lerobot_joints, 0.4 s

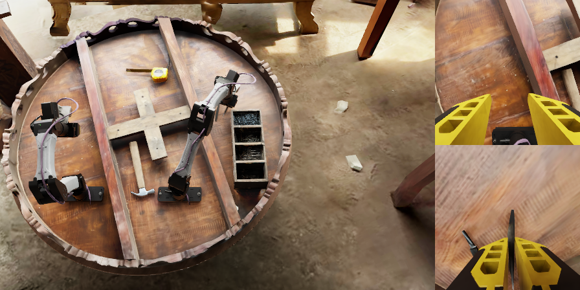R joints -25 145 125 -57 1 -1, 489 -453 21, 20 -11 -97, -41 -91 2, 8. L joints 9 58 63 -69 4 9, 224 249 221, 45 0 -89, -1 -100 0, 49. Camera -576 -398 1670, 45 0 -89, 0 -100 0
{"right_j1.pos": -24.8, "right_j2.pos": 145.0, "right_j3.pos": 125.1, "right_j4.pos": -57.2, "right_j5.pos": 1.0, "right_j6.pos": -1.0, "right_grip.pos": 8, "left_j1.pos": 9.2, "left_j2.pos": 58.1, "left_j3.pos": 63.3, "left_j4.pos": -68.8, "left_j5.pos": 4.2, "left_j6.pos": 8.8, "left_grip.pos": 52}

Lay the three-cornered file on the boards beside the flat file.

{"right_j1.pos": -24.3, "right_j2.pos": 146.1, "right_j3.pos": 126.3, "right_j4.pos": -56.3, "right_j5.pos": -0.6, "right_j6.pos": -1.6, "right_grip.pos": 0, "left_j1.pos": 9.2, "left_j2.pos": 58.1, "left_j3.pos": 63.3, "left_j4.pos": -68.8, "left_j5.pos": 4.2, "left_j6.pos": 8.8, "left_grip.pos": 53}
